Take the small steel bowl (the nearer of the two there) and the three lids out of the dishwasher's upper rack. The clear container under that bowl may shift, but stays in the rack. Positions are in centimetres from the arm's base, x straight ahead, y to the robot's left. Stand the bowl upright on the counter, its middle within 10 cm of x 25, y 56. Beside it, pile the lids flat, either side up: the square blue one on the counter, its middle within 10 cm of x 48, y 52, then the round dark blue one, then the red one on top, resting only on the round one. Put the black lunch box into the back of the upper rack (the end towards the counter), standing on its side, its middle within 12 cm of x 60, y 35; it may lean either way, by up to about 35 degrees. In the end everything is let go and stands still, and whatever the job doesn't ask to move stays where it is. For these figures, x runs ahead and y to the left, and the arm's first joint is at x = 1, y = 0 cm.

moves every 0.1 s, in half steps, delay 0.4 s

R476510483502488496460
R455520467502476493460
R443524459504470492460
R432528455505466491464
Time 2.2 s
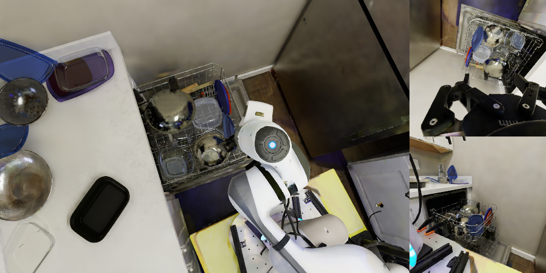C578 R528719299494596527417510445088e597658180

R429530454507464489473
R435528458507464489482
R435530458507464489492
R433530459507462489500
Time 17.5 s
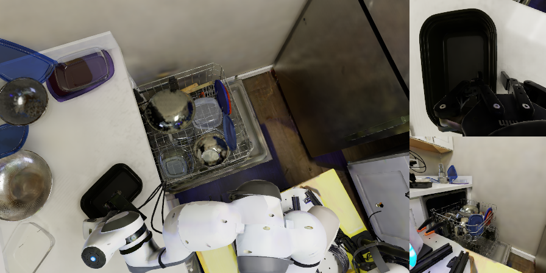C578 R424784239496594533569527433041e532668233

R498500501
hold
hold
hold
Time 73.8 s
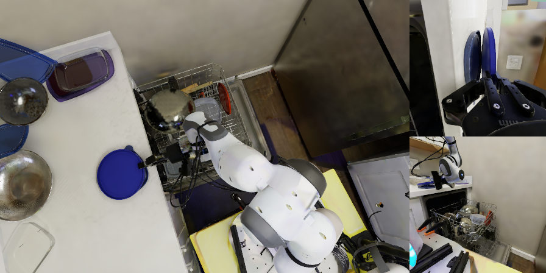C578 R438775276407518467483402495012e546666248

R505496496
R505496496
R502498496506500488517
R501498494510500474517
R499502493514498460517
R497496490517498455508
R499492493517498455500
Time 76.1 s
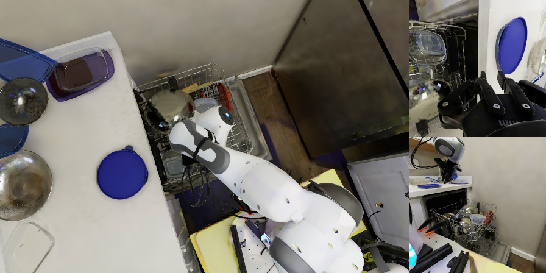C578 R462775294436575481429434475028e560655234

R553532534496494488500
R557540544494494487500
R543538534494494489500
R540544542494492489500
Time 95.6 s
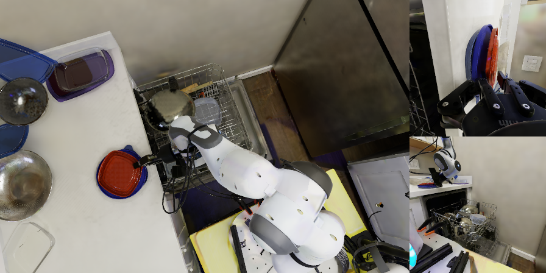C578 R435778276416547471456412484028e550662243

R576468523502488490500
R591466529499484498500
R579468515493486501500
R580468510493482504500
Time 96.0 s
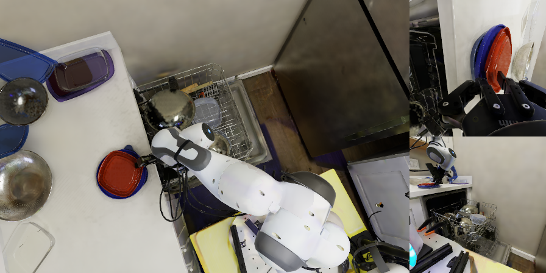C578 R438778278427563475441423477028e551659239

R582472505493478504500
R590472509494476505500
R574472499494478505500
R575484501495478507500
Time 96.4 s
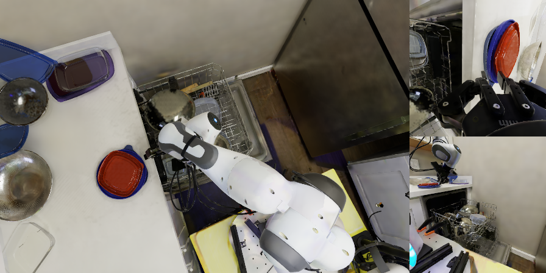C578 R448777287429566475439425473028e555658239

R575494501495476507500
R582504505495472507500
R567502500495476507500
R563512505494476508500
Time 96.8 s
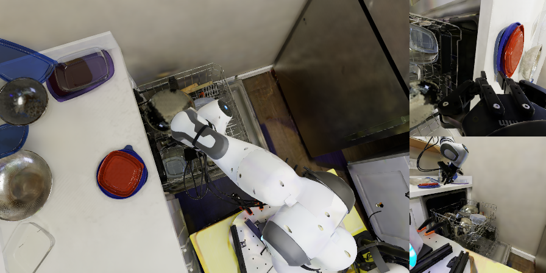C578 R458778294432567471441426468028e557658241

R560522508494474508500
R562530516495472507500
R549520512492476506500
R547524516492478506500
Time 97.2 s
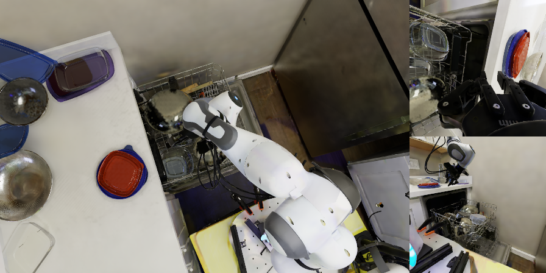C578 R469781298434568467444427461028e559658244

R547528516494476508500
R555534520494474508500
R544522513492478509500
R547526516491476508500
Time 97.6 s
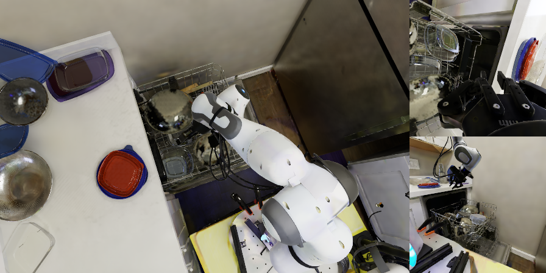C578 R477787303437568463447428456028e558661250

R550528516494476508500
R556532521494474508500
R544520513491478508500
R547522516491478508500
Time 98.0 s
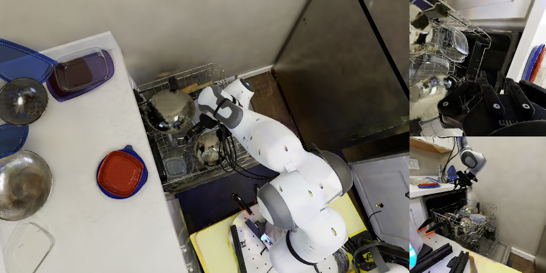C578 R485795308440569460451428451028e558666257

R549526519492476509500
R557532523492474509500
R545520515491478508500
R550524516491478508500
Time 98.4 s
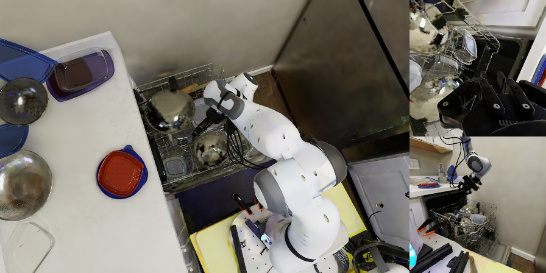C578 R493803314444570456456429445028e557672264

R551526518491476508500
R557530523492474509500
R547518516491480508500
R551522518491480508500
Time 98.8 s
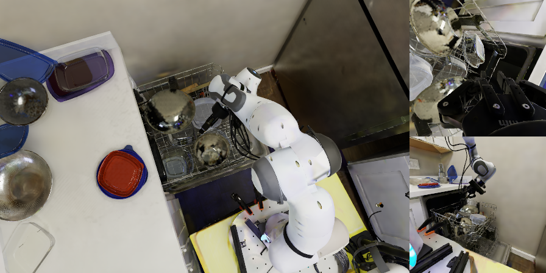C578 R500810319447570453460430441028e557677270

R553524521491478508500
R559528524491476508500
R548518518491480508500
R551524518491480508500
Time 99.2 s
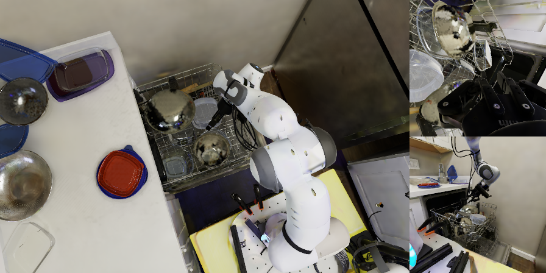C578 R508818325451571450465431436028e558685277

R554528518491478508500
R559534522491476508500
R548522515491480508500
R546532509491480508500
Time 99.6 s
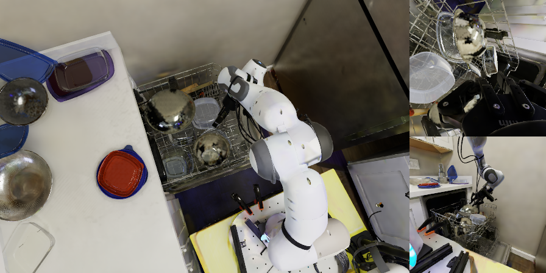C578 R515826331455572447471432433028e559693282

R544540503489478506500
R544546500489478506500
R536534497489480506500
R519526482489486506500
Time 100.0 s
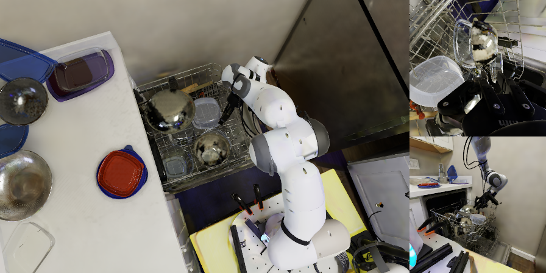C578 R521833335458573446476433430028e560700286

R504514471489490506500
R497506464488492504500
R492502465489494506500
R492500468491494505500
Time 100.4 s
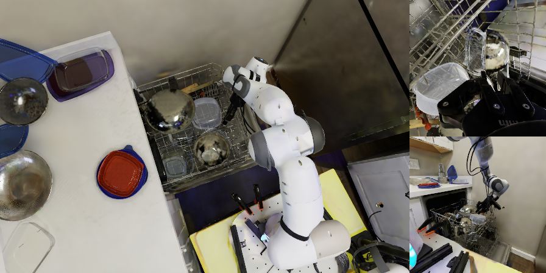C578 R525843336462573443481434427028e561708289

R494498471493494504500
R496496473493496504500
R497494474493496504500
R497494474493496504500
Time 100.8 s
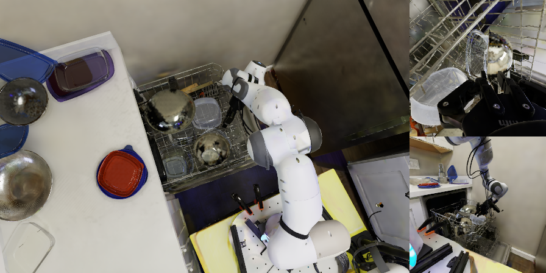C578 R524847333462572441483432429028e560711290

R496494473494496505500
R498490476494496505500
R499484477494498505500
R501480479493498504500
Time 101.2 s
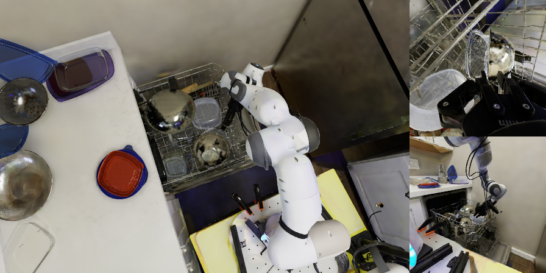C578 R523850331463572441483432429028e560713290

R502478480493498504500
R502478480493498504500
R502478480493498504500
R502478480493498504500
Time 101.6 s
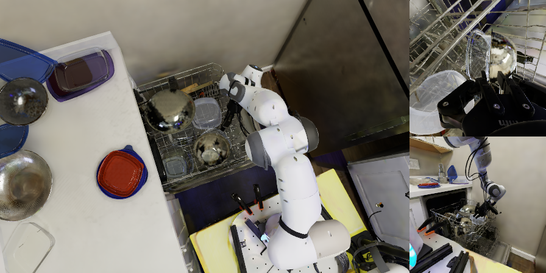C578 R523851330463572441484432428028e559714291

R503478482493498504500
R503478487495498504500
R504480492
R505484496
R504490499
R502496499
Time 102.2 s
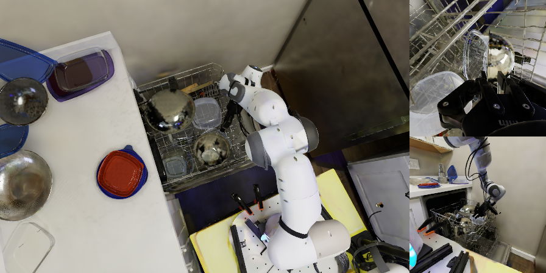C578 R522850328463570439485430430028e559713290

hold
R499504498
R498504501
R500504503
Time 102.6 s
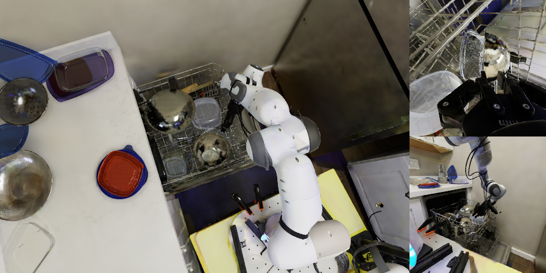C578 R523848328462569438486430430028e560712290

R501504504
R501504504
R501504504
R501504504
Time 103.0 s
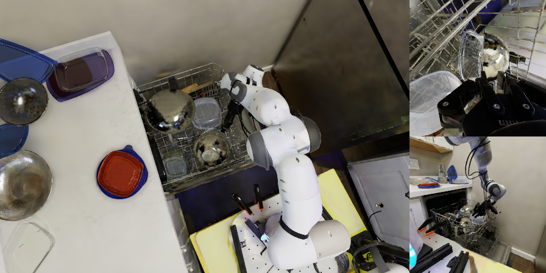C578 R523848327462569438486430430028e560711290

R500504503
R490522490502502499513
R478542476502504499513
R473552467502504499510
R472556466
R477550472
R482540481
R486530489
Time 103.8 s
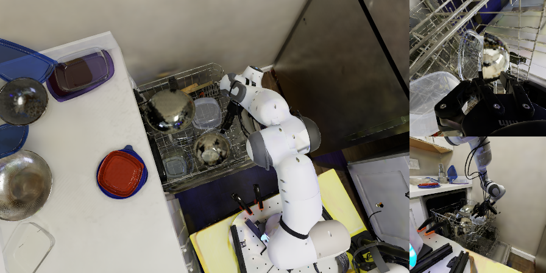C578 R521851324462569438486430430041e560712290

R488522494
R489516496504504499500
R489510493
R488504489
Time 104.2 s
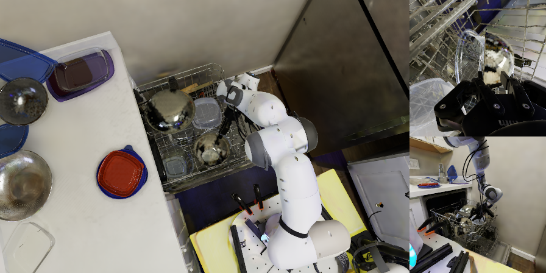C578 R519855321463569438486429431040e559714290

R488496482
R487486475
R486474467
R477458465489512496500
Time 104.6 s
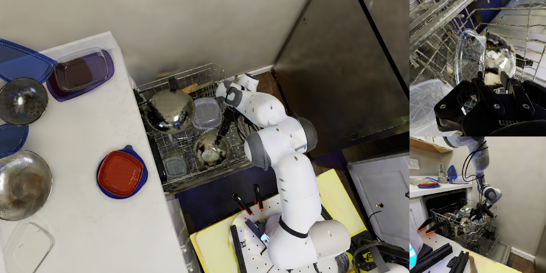C578 R519856320463569438486430431040e558713290

R468446461474518493500
R461436459461524490500
R459434459453528490500
R457438463451524496500
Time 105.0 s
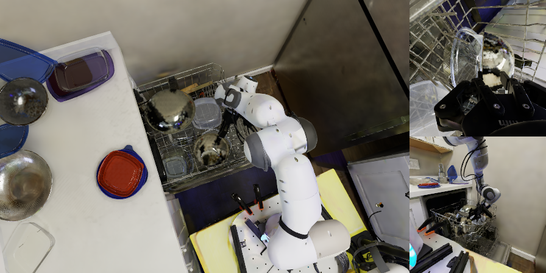C578 R517853317462568437485428432040e558711290

R455444470448518503500
R454456475446512513500
R454470481447508520500
R453482484447506523500
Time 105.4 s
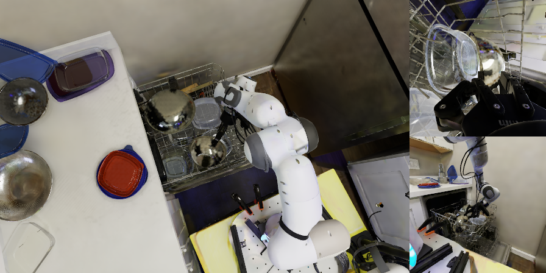C578 R512845311459558429477418447040e558711290

R453486484446506526500
R456486484455504521500
R463488486467502514500
R472496497481502505500
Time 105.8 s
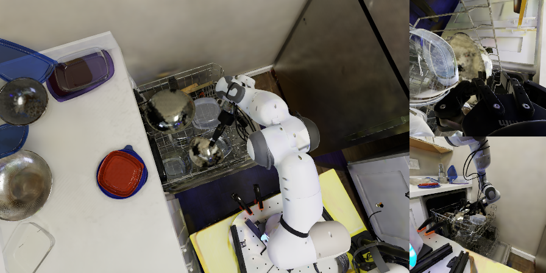C578 R508838307453538420482407467041e562717292

R478496505488502502500
R482496510492502499500
R485496507493504498500
R489500506494502499500
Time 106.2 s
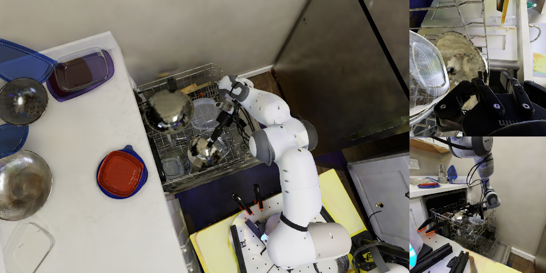C578 R505837304450520415491402482041e564729294

R494504502
R497506500
R497506500
R499504498
